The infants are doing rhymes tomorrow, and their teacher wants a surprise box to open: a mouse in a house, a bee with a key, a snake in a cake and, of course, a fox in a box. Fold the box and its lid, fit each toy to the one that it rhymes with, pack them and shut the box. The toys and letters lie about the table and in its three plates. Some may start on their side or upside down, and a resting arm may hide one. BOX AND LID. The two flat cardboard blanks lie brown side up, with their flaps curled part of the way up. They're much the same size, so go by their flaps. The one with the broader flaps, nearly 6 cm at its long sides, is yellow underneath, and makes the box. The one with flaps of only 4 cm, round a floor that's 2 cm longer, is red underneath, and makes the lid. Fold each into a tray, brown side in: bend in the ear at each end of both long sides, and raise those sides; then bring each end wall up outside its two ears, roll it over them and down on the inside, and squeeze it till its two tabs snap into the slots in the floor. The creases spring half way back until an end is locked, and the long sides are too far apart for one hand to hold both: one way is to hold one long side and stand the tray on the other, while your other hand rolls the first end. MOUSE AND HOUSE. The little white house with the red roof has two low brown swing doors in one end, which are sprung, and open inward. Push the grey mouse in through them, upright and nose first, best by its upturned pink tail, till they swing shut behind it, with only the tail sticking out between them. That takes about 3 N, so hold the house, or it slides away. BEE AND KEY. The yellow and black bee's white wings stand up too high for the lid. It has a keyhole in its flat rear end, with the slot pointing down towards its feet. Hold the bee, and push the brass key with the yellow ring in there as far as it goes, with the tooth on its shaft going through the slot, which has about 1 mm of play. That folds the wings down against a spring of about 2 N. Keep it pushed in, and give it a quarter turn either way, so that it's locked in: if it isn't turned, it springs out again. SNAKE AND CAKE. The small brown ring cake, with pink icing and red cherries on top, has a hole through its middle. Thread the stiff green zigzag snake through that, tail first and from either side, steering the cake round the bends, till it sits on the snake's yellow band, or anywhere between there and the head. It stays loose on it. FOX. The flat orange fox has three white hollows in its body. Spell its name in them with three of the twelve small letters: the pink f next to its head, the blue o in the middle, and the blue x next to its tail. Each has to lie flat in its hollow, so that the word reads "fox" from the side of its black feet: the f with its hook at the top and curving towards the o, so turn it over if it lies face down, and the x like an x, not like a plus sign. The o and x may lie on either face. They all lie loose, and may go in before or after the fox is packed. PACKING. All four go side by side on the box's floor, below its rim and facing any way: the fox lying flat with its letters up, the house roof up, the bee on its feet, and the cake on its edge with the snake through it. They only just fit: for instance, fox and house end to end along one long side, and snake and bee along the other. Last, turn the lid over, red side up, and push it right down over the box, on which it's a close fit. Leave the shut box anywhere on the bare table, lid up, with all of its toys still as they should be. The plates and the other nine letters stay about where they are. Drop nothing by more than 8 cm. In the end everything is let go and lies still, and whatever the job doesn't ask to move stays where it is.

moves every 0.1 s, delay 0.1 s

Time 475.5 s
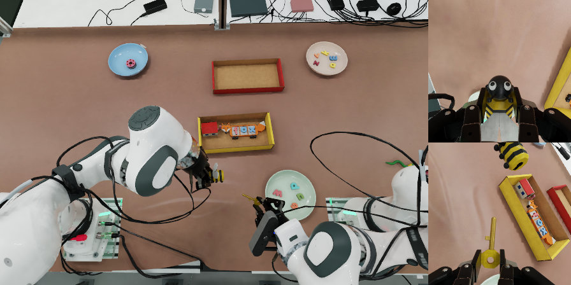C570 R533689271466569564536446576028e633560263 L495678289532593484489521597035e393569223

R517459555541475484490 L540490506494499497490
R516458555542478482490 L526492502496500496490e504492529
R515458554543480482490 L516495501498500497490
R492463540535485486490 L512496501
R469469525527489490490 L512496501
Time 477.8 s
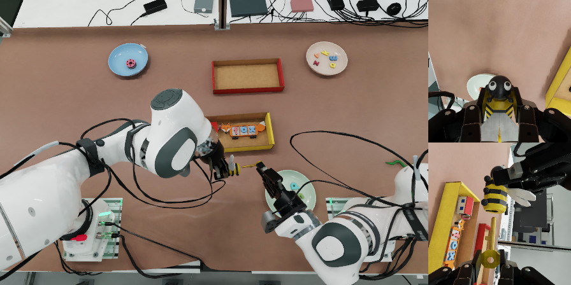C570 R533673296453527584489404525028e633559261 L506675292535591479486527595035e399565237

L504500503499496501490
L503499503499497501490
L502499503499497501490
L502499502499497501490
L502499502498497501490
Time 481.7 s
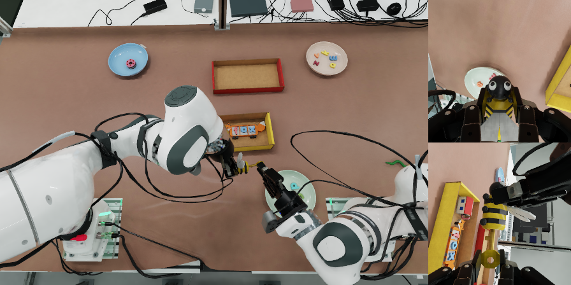C570 R533672296453527584489404525028e634559262 L513674294534591479483528594035e403565243

L498502500
L498502500
L498501500
hold
L501501501
L503501501
L505501501
L507501501
L508499501
R499498499 L508499501
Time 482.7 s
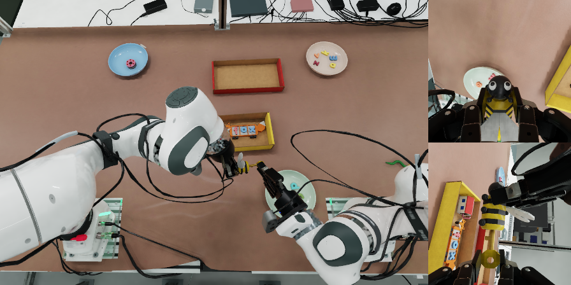C570 R534673296453528584489404526028e634559262 L514675294534592479483528594035e403565243

R499498499 L507498501
R499498499 L507498501
R499498499 L507498501
R499498499 L508498502
R499498499 L509498502
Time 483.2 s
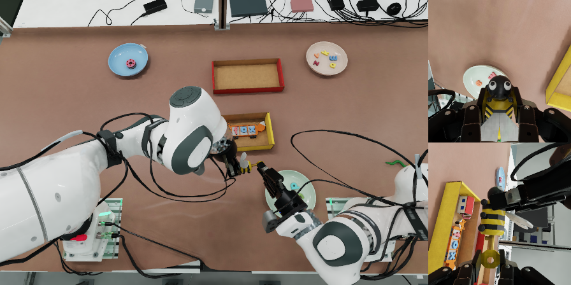C570 R534673296453528584489404526028e634559262 L516675294534592479483528594035e405566244

R499498499 L510498502
R499498499 L510498502
R499498499 L510498502
R499498499 L508498502
R499499499 L506498501
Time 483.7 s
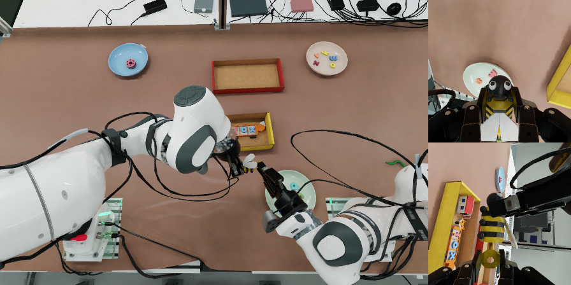C570 R534673296453528584489404526028e634559262 L518675294535591479483528594035e406566245

R499499499 L505498501
R499499499 L504499500
L504499500
L504499500
L504499500
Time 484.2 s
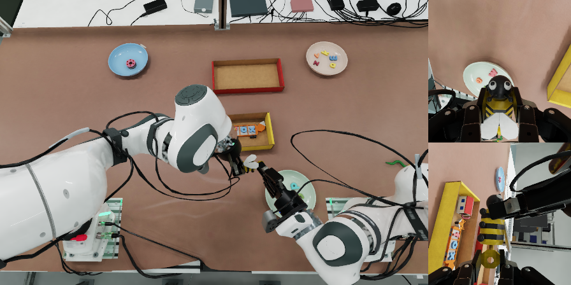C570 R534673296453527584489404525028e634559262 L519675295535591478483529594035e407566245

L504499501
L504499501
L504500501
L504500501
L503500501
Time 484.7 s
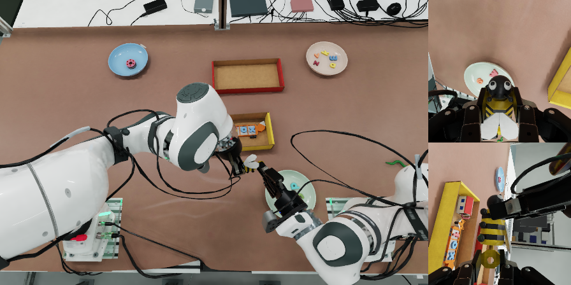C570 R534673296453527584489404525028e634559262 L519675295534591478483529594035e407567245

L503500500
R498499499 L502499500
R498499499 L502499500
R498499499 L502499500
R498499499 L502499500
R498499499 L502499500
R498499499 L502499500
R498499499 L502499500
R498499499 L502499500
R498499499493500499490 L502499501506500500490
R498499499485500498490 L502499501512500501490
R498498499478500497490 L502499501517500502490
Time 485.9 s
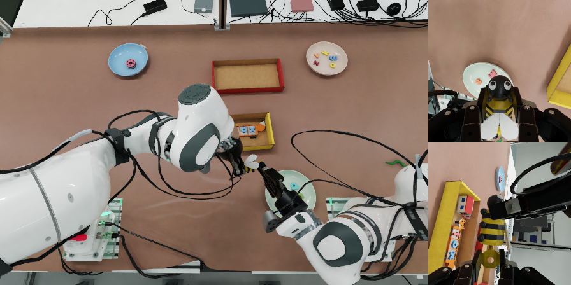C570 R534673296454528584489404526028e636560263 L519675294533592479483527595035e408568243

R497497501473500496490 L502499503521499502490
R497496502472500496490 L502497504522499502490
R497495503472499497490 L502496505523499501490
R497495503472499498490 L501495505522499501490
R496496502473499499490 L501495505522499501490
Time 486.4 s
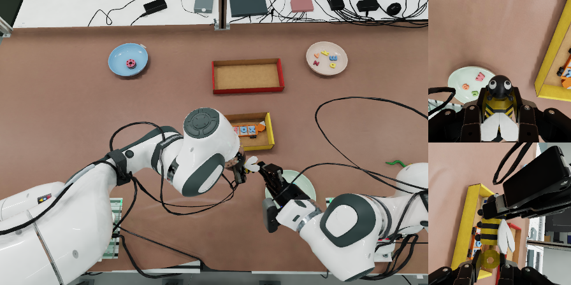C570 R534673296458554572484417553028e650561271 L519676294529596499483506598035e409572230

R496496502473500499490 L500495505522500502490
R495496503473500499490 L498495505522500502490
R494495503473500499490 L497495506522501502490
R493495503473500500490 L497494506523501502490
R493494503473500500490 L497493506523501502490e497538451
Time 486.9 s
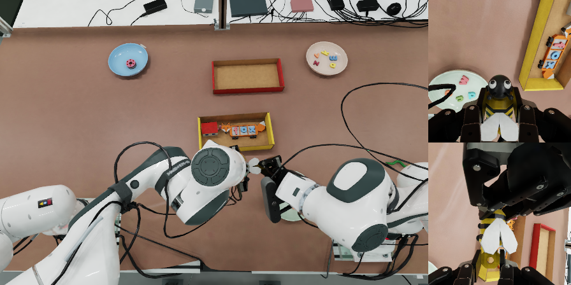C570 R535674295462577551480439577028e662565278 L520677294525594522482482597035e410580216

R493494503473501501490 L497492507523501502490e497543450
R493494503480501502490 L497492507517501501490
R493494502488501503490 L497492506512500500490
R493494500493501503490 L497493503506500499490
R493495498495501503490 L497493502
